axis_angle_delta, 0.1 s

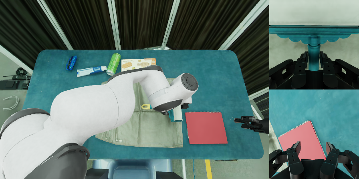R 380 -554 104, 20 41 -89, -35 -82 -46, 57. L 458 -142 92, -1 14 -99, -100 -5 0, 26. Camera 250 -5 867, 36 1 -93, 4 -100 0

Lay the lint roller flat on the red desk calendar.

right position: -4.6 -5.4 5.1; rotation: 0.97 0.13 0.20 2.5; gripper: 5.7
left position: 0.0 0.0 0.0; rotation: 0.65 -0.69 -0.31 0.1; gripper: 0.0
